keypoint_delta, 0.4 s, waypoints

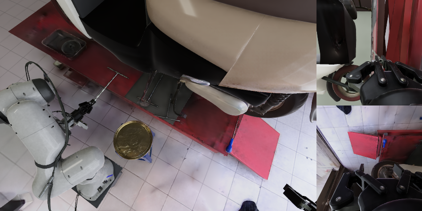R 467 566 -79, 25 88 41, -85 -1 53, 89. L -464 963 443, 67 1 75, -1 100 -1, 16. Camera 1296, 0 92 39, 100 0 0

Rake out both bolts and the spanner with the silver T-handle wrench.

L514446509498489501498520502
